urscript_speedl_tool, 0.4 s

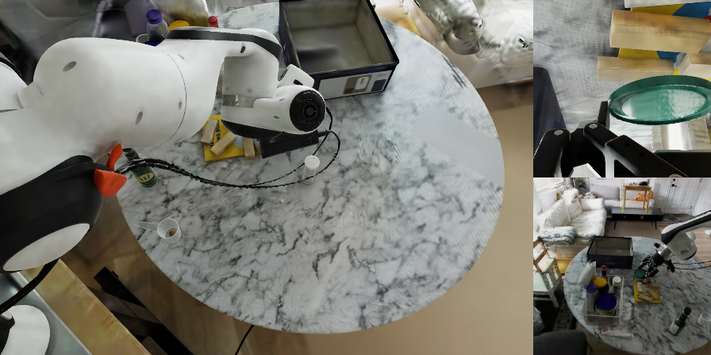R -4 708 572, -22 76 62, -95 -2 -32, 87. Camera 774, 1 89 46, 100 -1 0

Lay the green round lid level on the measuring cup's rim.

speedl(in_tool([0.132, 0.193, -0.143, -0.25, 0.01, -0.29]), a=5)
rq_move(120)
